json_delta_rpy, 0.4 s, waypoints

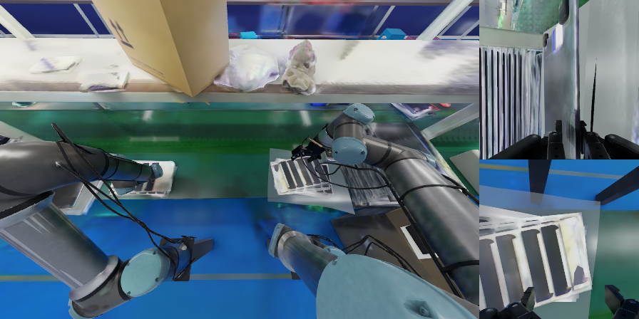R 419 -303 172, 0 21 -98, 0 98 21, 87. L 387 854 68, -7 90 -42, 3 -42 -91, 21. Camera 107 7 767, 47 -1 -88, -1 -100 1

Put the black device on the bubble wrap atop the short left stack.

{"right": {"position": {"x": 0.2, "y": -0.1, "z": 0.0}}, "left": {"position": {"x": 2.1, "y": -10.7, "z": -2.0}, "rotation": {"roll": -0.2, "pitch": -0.2, "yaw": 0.0}}}
